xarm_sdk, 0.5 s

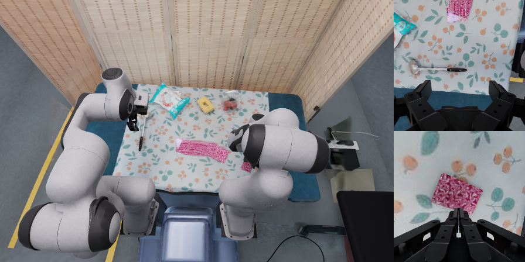R 256 -305 52, -24 1 -97, -97 1 24, 1. L 330 249 315, 2 -2 -100, -100 -1 -2, 85. Camera -179 -42 1205, 46 1 -89, 3 -100 0
right.set_servo_cartesian([255.5, -304.6, 52.2, 166.1, 0.5, -90.7])
right.set_gripper_position(14)
left.set_servo_cartesian([329.7, 249.2, 315.2, -179.1, -1.4, -89.2])
left.set_gripper_position(849)

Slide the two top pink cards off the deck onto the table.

right.set_servo_cartesian([280.1, -229.5, 47.4, 164.9, 0.2, -91.1])
right.set_gripper_position(0)
